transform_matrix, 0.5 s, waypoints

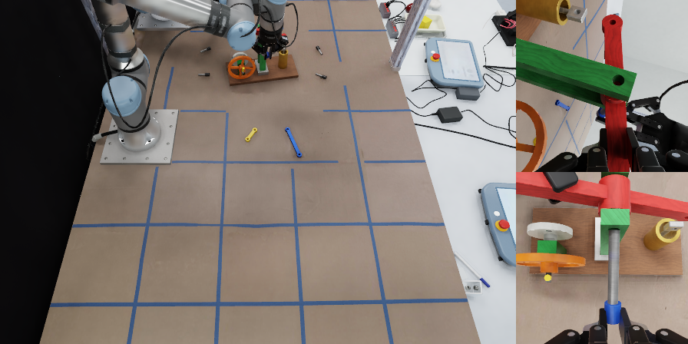R 469 -139 177, -5 25 -97, 99 16 -1, 16. L 402 -27 206, 65 -73 -20, 34 5 94, 20. Camera 426 -1138 1018, 0 51 -86, 100 -1 0
right matrix: -0.156 0.987 -0.049 0.469 0.954 0.163 0.252 -0.139 0.257 -0.007 -0.966 0.177; gripper: 0.016
left matrix: 0.675 0.341 0.654 0.402 0.683 0.048 -0.729 -0.027 -0.280 0.939 -0.201 0.206; gripper: 0.020

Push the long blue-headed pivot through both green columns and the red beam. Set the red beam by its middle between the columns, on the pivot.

right matrix: -0.161 0.987 -0.019 0.468 0.983 0.162 0.081 -0.135 0.083 -0.006 -0.997 0.190; gripper: 0.000
left matrix: 0.675 0.341 0.655 0.402 0.683 0.048 -0.729 -0.027 -0.280 0.939 -0.201 0.206; gripper: 0.000
